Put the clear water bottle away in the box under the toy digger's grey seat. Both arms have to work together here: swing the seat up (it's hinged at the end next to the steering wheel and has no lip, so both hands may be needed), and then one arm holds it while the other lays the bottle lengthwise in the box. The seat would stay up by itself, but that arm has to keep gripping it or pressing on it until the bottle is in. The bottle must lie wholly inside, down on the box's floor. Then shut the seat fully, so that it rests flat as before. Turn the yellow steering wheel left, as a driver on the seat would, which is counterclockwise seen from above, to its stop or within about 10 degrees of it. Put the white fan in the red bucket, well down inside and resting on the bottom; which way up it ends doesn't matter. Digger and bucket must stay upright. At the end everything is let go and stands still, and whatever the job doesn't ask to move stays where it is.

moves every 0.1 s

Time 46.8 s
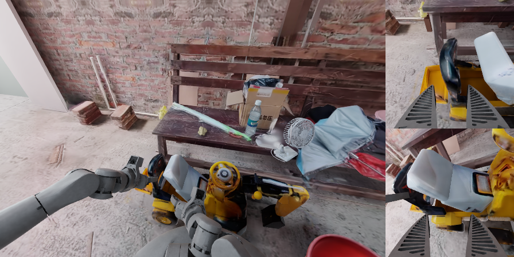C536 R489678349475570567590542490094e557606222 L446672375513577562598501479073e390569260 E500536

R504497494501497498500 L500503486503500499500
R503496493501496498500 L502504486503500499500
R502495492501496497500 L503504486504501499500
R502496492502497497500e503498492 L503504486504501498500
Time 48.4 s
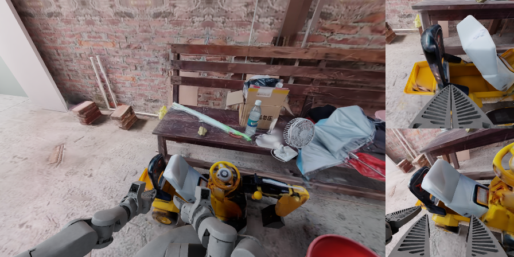C536 R493667344471565570594533508094e568605217 L455684362520565573596501473000e392576248 E500536

R502495493502496497500 L512506502503501498500
R502496493502496497500 L511506503503501498500
R502496492501496498500e505498494 L511506503504501499500
R502495492501496498500e505498494 L511506502504501499500
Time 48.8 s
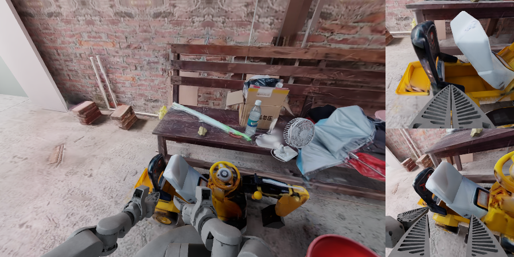C536 R494664343469564570594531514094e571605216 L459688362522562575596501471000e395580248 E500536

R503498495501498498500 L509503502503500498500
R504497495502497497500 L507502508
R504494494502496497500 L506503513
R503493492502495497500 L506502516502500499500
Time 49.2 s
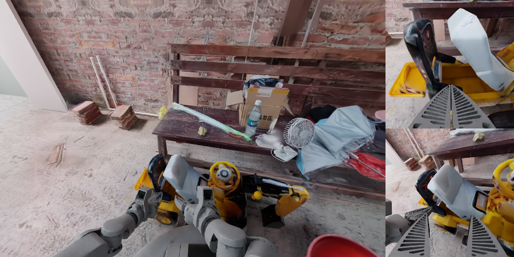C536 R495661342468563571594527519094e574604215 L461691364523560576596500471000e398584249 E500536

R503493492502495497500 L507503516
R504494493502496497500 L506502515
R505495494502496497500 L505500517
R505495494502496497500 L504500517
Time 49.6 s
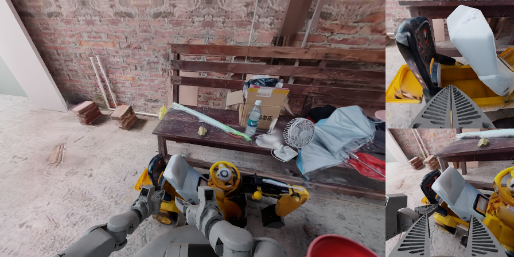C536 R496657340465562571594524525094e579603214 L463693369523560577596500471000e402587252 E500536

R506494495502496497500 L504500517
R505494495502497497500 L504500517
R505494494502497497500 L504500518
R504496495501497498500 L503500515
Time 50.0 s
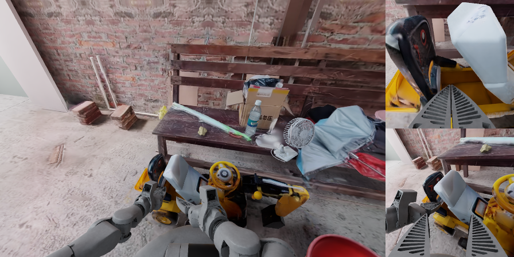C536 R498654338464560571593520530094e584602214 L464695374523560577596500471000e404588255 E500536

R506490492503494496500 L504486511502500500500
R509483490505491495500 L506474510502502500500
R508490493503494496500 L506474507
R505500496501498497500 L504481502501501499500
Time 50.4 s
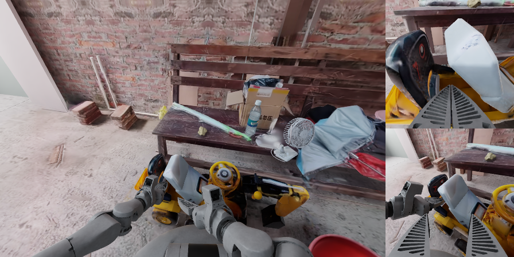C536 R500649336461558571591515538094e590600215 L467687377525558577595501469000e402586256 E500536

R502503498 L504483500501501499500
R501502498 L503485499501501499500
R501502498 L504484500
R501503498 L503488500501501499500
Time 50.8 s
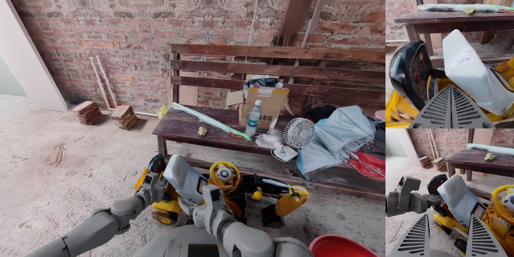C536 R500649336461559571591514538094e590600215 L468682376526557578594501467000e400584255 E500536

R501503498 L504487500
R501503498 L506484500501501499500
R500503498e496500496 L507483500502501499500
R500502498e496500496 L507483501502501499500
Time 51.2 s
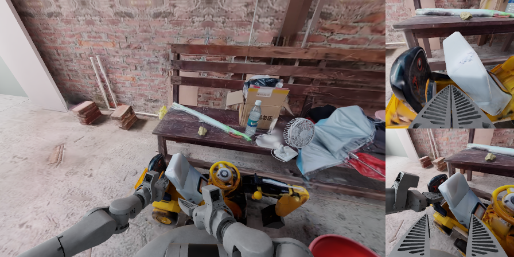C536 R500649336461559571591514539094e590600214 L470677376528556578594501465000e398582255 E500536

R501502498 L507483501
R502501499 L505486501501501499500
L506486501
L508485500501501499500
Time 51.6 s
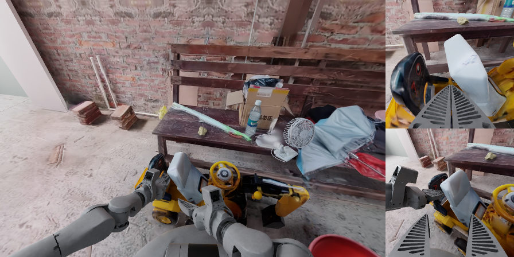C536 R500649335461559571591514539094e589600214 L472672375530556578593501464000e396580254 E500536

L509483500502502499500
L508484500
L509484500501501499500
L507486501
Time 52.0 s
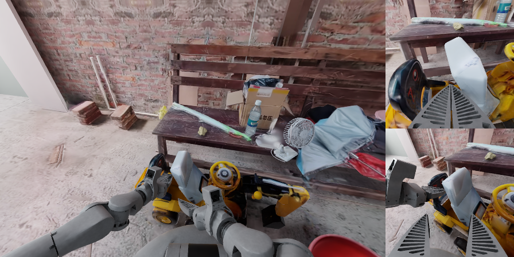C536 R500649335461559571591514538094e589600214 L475667375532555578592501462000e395579254 E500536

L507487501501501498500
L509486500
L511485499502501499500
L511484499502502499500
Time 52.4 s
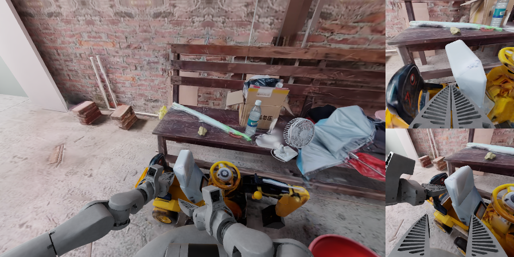C536 R500649335461559571591514538094e589600214 L478663374533553578592501460000e395578254 E500536

L511485499
L508488500
L509488500501501499500
L510487500
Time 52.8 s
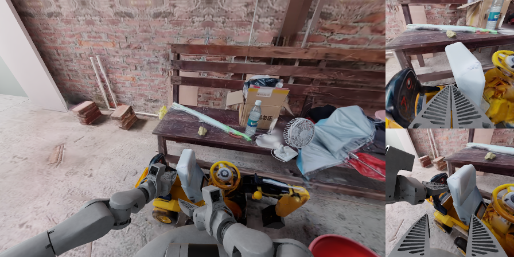C536 R500649335461559571591514538094e589600214 L482660373535553577591501458000e394577254 E500536

L511485500501501499500
L512485501502501498500
L512485501
L513485500502501499500
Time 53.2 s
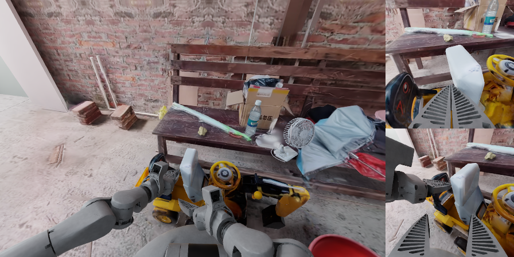C536 R500649335461559571591514538094e589600214 L486656372536552578590501457000e394577254 E500536

L514486499501502499500
L510489501
L505492502
L503494502
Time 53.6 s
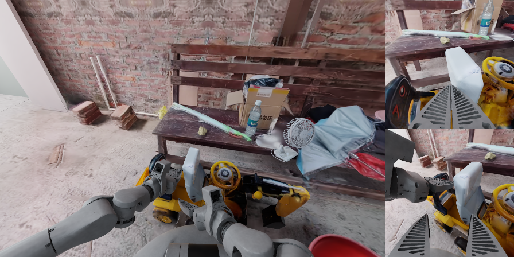C536 R500649335461559571591514538094e589600214 L488653371538551577590501456000e394577255 E500536

L497493500
L492490499
L489490498
L489491497
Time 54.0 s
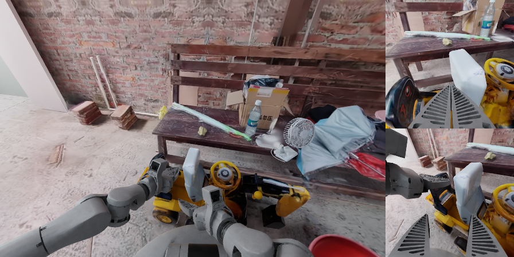C536 R500649335461559571591514538094e589600214 L484651371537551577590501456000e391574254 E500536

L489492497
L490492496
L490491496
L492493497
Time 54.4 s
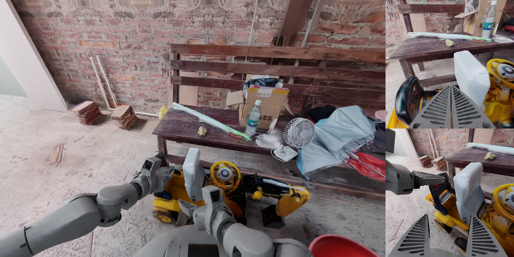C536 R500649335461559571591514538094e589600214 L479648371537551577590501456000e388568252 E500536

L492493497
L491491498
L490491497501499499500
L490491497
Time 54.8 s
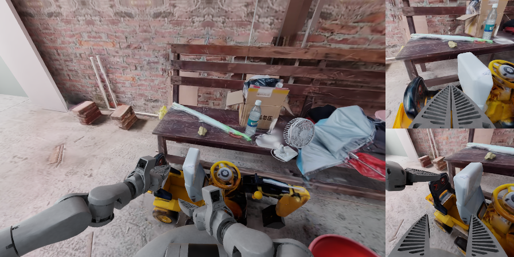C536 R500649335461559571591514538094e589600214 L475645370537550578590501457000e386564251 E500536

L489492496
L489492497
L490492496500499499500
L494494497e498497491
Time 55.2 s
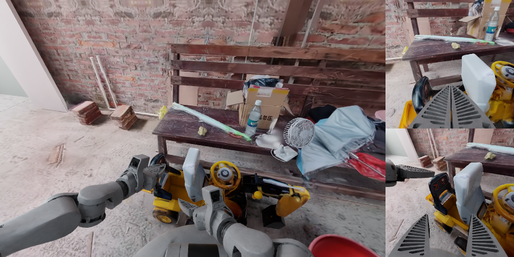C536 R500649335461559571591514538094e589600214 L469642370536550579591501458000e384558249 E500536

L493494498501498499540e500501489
L492494496501496499540
L490492497501495499540
L490491498501496499540
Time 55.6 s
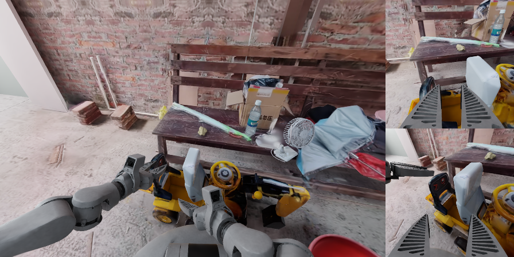C536 R500649335461559571591514538094e589600214 L465639369532549581593501463055e383558246 E500536

L490491498501496499540
L490491498501495499540e501504485
L491492498501496499540e502507484
L491496496500496499527
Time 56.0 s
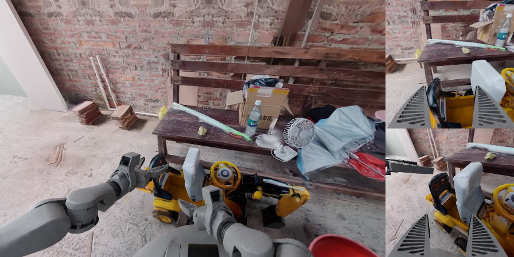C536 R500649335461559571591514538094e589600214 L460636369527547584595502468113e383558241 E500536

L490494498501495499511
L489492498501494499500
L489490499501494499500
L490490499502495499500
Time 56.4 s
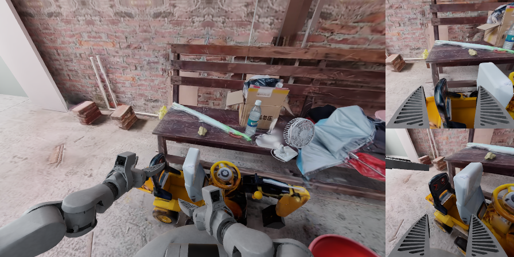C536 R500649335461559571591514538094e589600214 L455633369521546586597502476119e383557239 E500536

L490490499502495498500
L491491500501495499500
L491492499501495499500
L490490500502495499500e502505490
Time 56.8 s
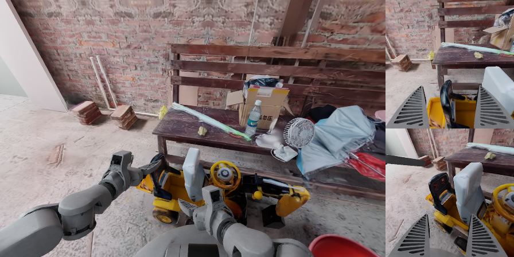C536 R500649335461559571591514538094e589600214 L451630369515544589598502482119e383557236 E500536

L489490499502494499500
L488490499502494499500
L489491500501495499500
L490491500501495499500
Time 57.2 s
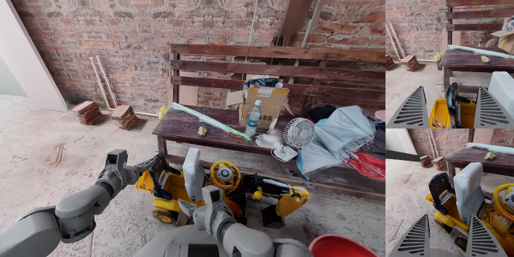C536 R500649335461559571591514538094e589600214 L446627369508542590599502490119e384559233 E500536

L491492499501495499500
L495494499501497499500
L495495500501497499500
L493493500501497499500
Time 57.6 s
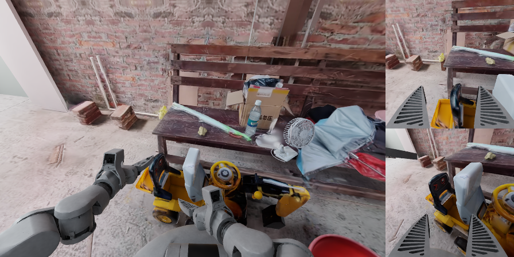C536 R500649335461559571591514538094e589600214 L443625369504541591600502495119e384559232 E500536

L494492500502497499500
L494494500501497499500
L495494500501497499500
L495494500501497499500
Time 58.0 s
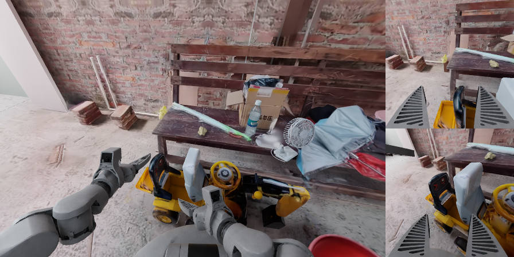C536 R500649335461559571591514538094e589600214 L440623369501540592600501499119e384560231 E500536

L496495500
L496495500501498499500
L497496500
L497495500501498499500
